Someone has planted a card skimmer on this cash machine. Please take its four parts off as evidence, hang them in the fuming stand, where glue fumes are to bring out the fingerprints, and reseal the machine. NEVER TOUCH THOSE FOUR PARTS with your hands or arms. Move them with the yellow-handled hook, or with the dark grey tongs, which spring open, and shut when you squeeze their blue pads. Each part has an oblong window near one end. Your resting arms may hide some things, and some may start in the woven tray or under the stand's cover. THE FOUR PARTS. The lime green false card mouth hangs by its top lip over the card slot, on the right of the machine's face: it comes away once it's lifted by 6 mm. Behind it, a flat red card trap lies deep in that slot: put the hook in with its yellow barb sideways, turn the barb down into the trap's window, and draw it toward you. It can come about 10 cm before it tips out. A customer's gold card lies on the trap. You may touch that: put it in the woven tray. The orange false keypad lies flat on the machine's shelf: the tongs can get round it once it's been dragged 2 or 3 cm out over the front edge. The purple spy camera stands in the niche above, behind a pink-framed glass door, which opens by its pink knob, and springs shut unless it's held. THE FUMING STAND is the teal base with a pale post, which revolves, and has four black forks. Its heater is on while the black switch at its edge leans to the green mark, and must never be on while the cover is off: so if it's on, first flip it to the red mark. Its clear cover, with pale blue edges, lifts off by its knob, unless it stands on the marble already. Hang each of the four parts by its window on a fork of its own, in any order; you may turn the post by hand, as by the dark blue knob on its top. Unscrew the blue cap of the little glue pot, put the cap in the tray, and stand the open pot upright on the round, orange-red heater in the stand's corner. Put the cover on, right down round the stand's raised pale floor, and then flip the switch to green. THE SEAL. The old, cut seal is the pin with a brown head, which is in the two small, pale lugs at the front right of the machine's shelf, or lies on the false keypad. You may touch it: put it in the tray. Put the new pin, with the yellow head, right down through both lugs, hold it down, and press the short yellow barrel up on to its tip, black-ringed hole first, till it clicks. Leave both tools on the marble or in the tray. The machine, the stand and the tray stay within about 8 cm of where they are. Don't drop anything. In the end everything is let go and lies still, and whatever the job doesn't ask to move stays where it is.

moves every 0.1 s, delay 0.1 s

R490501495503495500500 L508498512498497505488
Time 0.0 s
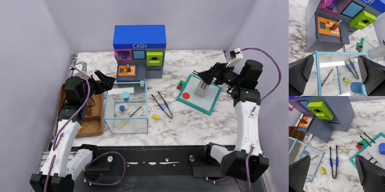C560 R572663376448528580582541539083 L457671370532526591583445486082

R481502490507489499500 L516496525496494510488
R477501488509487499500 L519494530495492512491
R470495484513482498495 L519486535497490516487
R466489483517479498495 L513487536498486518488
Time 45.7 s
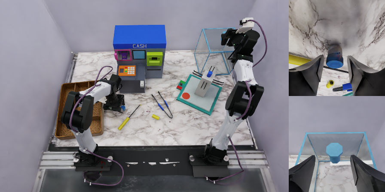C560 R621669449496506600600499504064 L467739367502600501515499599042

R501505502
R501505502
R501505502
R501505502
R501505502
R501505502
R501505502
R501504502
R501504502
R501504502
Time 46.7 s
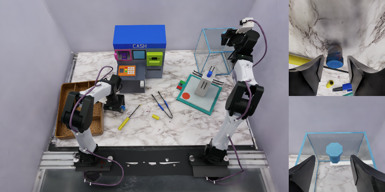C560 R621670449496506600600499504064 L467739367502600501514499599043

hold
hold
R500497500
R500496499
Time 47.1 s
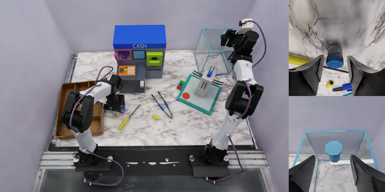C560 R621671449496507600600500504064 L467739367502600501514499599043

R500496499 L500500500499500500460
R500497499 L500500500499500500460
R500496499 L500500500499500500470
R500497500 L500499500499500500471
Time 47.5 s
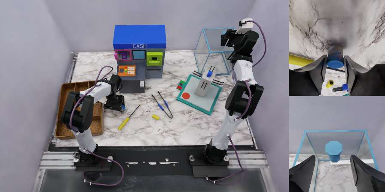C560 R621671449496507600600500504064 L467739367502600501514499599030

R500497499 L499500500499500501471
R500497499
R500497499
R500498499
R500498499
R500498499
hold
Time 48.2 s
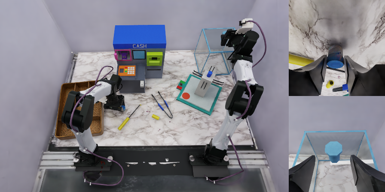C560 R621671449496507600600500504064 L467739367502600500514500599030

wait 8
R499498500
R499498500
R499498500
R500498500
R500498500
R500498500
R499498500
R500498500
R500498500
R500498500
R500498500
R493498495 L500493500
R486498491501499500500 L500486500
R480499486501498500500 L500480501
R477496485 L501475504
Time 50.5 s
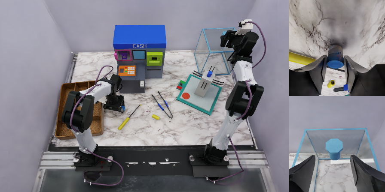C560 R620673448496508600600500504064 L467739366501600498514502599031

R473493486502497500500 L502473505504500499490
R472493487502497500500 L502471504504500498490
R467496483502497500500 L501463503505501498490
R464499478502497500500 L502454504505502498490
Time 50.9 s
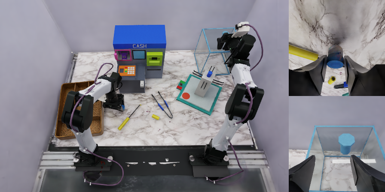C560 R613671443493507599600500507064 L467735365500600495514505599031

R459501475501496500500 L502448504506502498490
R467498481502497500500 L502456503505502498490
R468496482503497500496 L501466498504505498490
R468498481502498500500 L501475495503509498490
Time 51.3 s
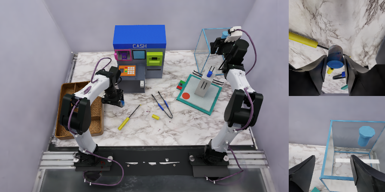C560 R602671436489507599599499511064 L467724367501600498514502599031

R463504477501498500500 L502477496504511498490
R468503482 L503477499505510497490
R467501482501498500500 L504477500506512497490
R469501481501498500500 L504478500506513496490
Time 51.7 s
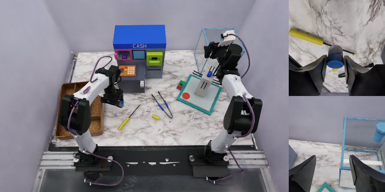C560 R591671429485506599599499515061 L467721365500600495521504598031

R465506477500498501500 L505479499507515496490
R470506482 L505480500507512496490
R469504482501498501500 L505480501507513496490
R470506482501498501500 L505480501507514496490
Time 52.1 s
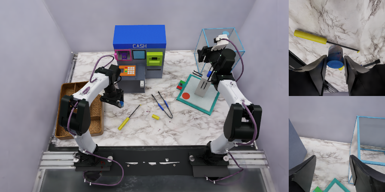C560 R581671422481505598598498519061 L467720364500600496531504595031

R465511477500497501500 L505480501507516495490
R471509482 L505481501507514496490
R470507482500497501495 L505481500507515495490
R471508482501498501495 L506480500507515495490
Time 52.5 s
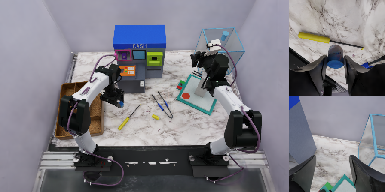C560 R571672415477504597597498523060 L467718363500600496541504591031

R465513477500497501500 L507479500507517495490
R470512482 L507480501507514495490
R472511482500497501500 L507480500507514494490
R473511482500498501500 L506481499507515494490
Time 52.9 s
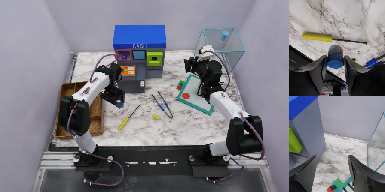C560 R561673408472503596596498528056 L468717361500600496552503586031

R467516478500497501500 L506480499507517494490
R471514482499497501500 L507481500507514494490
R472514483500497502500 L507481501507515494490
R474515482500497502500 L507481501507516494490
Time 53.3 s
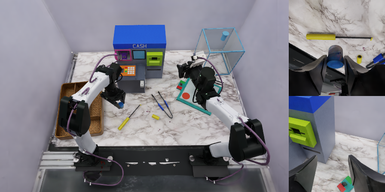C560 R551676402467502594594498533056 L468716360501600496561502579031

R467518478500496502500 L507480500507518494490
R470516481500496502500 L507481501507515494490
R472514482500496502500 L507482500507516494490
R473514482501497502500 L506483500506517494490
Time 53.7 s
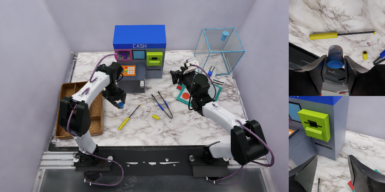C560 R542680395462501592592498538056 L469714359502600496571501571031

R468516477501496502500 L506482500507519494490
R472514481500496502500 L507482502507516494490
R473514481500496502500 L507484501507517494490
R474513482501497502500 L507484501506518494490
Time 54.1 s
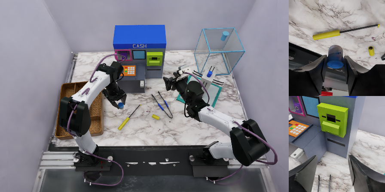C560 R532683388456500590590498544056 L469713358503600497580499561031

R467517477500496502500 L506484501506520494490
R470517480500496502500 L506484502506517494490
R472519483499497501500 L506487502506516494490
R472523484499498501500 L506488501505516494490
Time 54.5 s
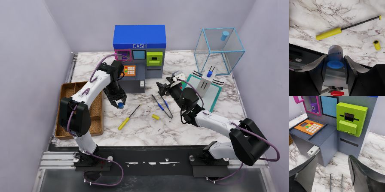C560 R523684381450496587587499550056 L469711357504600497587498549031

R466527480498496500500 L506489502505517494490
R471526482498496500500 L507489503505514494490
R473524482498497500500 L507489503505514494490
R473522482499497500500 L506491503505514494490
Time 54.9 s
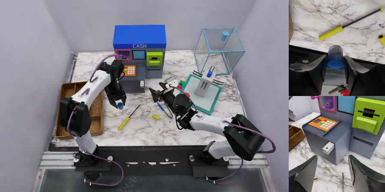C560 R514688374445495584584500555056 L469710356506600497593496538031

R466524477499496500500 L506491503505515494490
R471524481499496499500 L506492503505512494490
R472525482499497499500 L507491504504512494490
R473524482500497499500 L507491504504513494490
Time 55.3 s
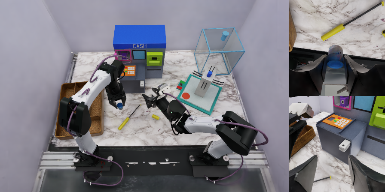C560 R504691368441494580580501560056 L469710355506600496596495528031

R466525477500496499500 L507491504504515494490
R471523480500496498500 L507493504504513495490
R472520481500497499500 L507495503504513495490
R471515482501497500500 L507495503503514495490
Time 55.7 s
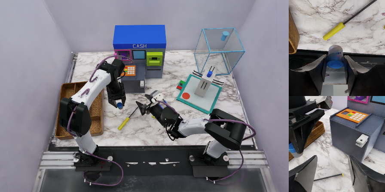C560 R495697361436494577577501564056 L469708355507600497598493518031

R465515479501496501500 L507495504503515495490
R467514482501496500500 L507495505503513495490
R470510485501497501500 L507496505503512495490
R475507488502498501500 L507496504503511495490
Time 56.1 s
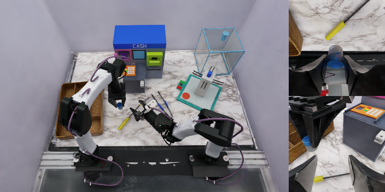C560 R487701354432494573573500568056 L469708354508600496599493508031

R476507489502498501500 L507496504504510495490
R477509489 L507496504504509494490
R480510491501498500500 L507496504504508494490
R483509493 L507495505503507494490
